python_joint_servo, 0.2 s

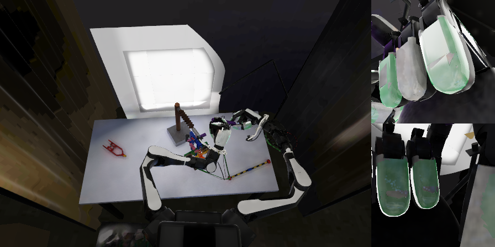R joints -11 -47 89 97 -38 -93, 481 -200 325, -18 94 29, -97 -22 10, 22, tips 45 101 73, 49 52 78, 24 79 11, 36 79 -5, 51 78 -21. L joints 18 -107 61 153 82 13, 461 -86 380, 98 7 -18, 19 -44 87, 16, tips 21 -97 66, 22 -52 69, 16 -78 7, 32 -76 -5, 50 -74 -17. Camera -192 45 1306, 56 2 -83, 3 -100 0
right.servo_j([-0.195, -0.826, 1.561, 1.695, -0.672, -1.632])
right.gripper.move(0.022)
right.move_thumb(0.045, 0.101, 0.073)
right.move_index(0.049, 0.052, 0.078)
right.move_middle(0.024, 0.079, 0.011)
right.move_ring(0.036, 0.079, -0.005)
right.move_little(0.051, 0.078, -0.021)
left.servo_j([0.306, -1.866, 1.064, 2.662, 1.425, 0.225])
left.gripper.move(0.016)
left.move_thumb(0.021, -0.097, 0.066)
left.move_index(0.022, -0.052, 0.069)
left.move_middle(0.016, -0.078, 0.007)
left.move_ring(0.032, -0.076, -0.005)
left.move_little(0.050, -0.074, -0.017)

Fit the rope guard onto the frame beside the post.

right.servo_j([-0.202, -0.827, 1.561, 1.697, -0.673, -1.636])
right.gripper.move(0.019)
left.gripper.move(0.000)
